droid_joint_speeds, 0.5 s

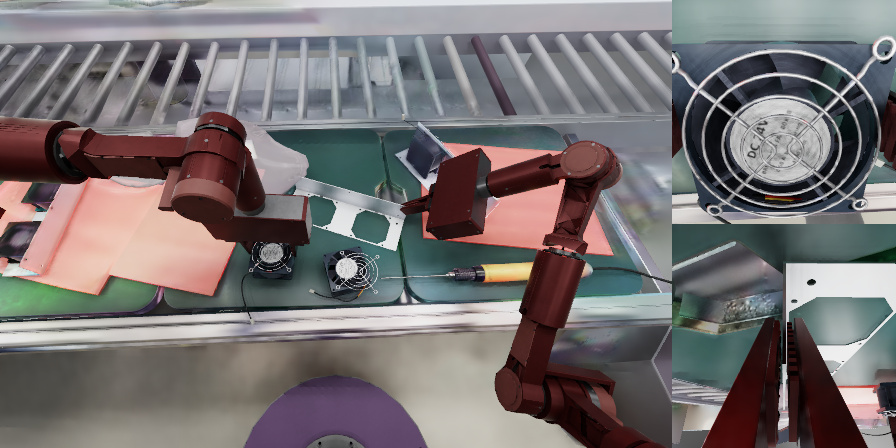R joints 151 -93 -78 -94 33 113 117, 586 -157 52, 21 61 -76, -94 33 0, 2. L joints -29 73 6 -107 -89 85 -86, 489 123 60, 0 0 -100, -6 -100 0, 80. Base. Head 0 62. Camera 258 1 584, 48 0 -88, 0 -100 0

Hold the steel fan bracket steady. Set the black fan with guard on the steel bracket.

[0.00, 0.00, 0.00, 0.00, 0.00, 0.00, 0.00, 1.00, 0.02, 0.06, -0.03, 0.12, 0.00, 0.03, 0.12, 0.26, 0.000, 0.000, 0.000, 0.00, 0.00]
